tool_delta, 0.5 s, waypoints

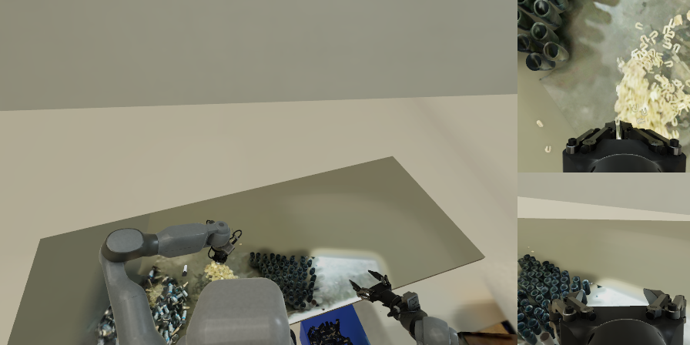R 375 997 351, -34 58 74, 91 1 41, 89. L -183 1199 492, 0 100 0, -62 0 -79, 8. Camera 1236, -1 75 67, 100 1 0

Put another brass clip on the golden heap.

L519529508499501504496
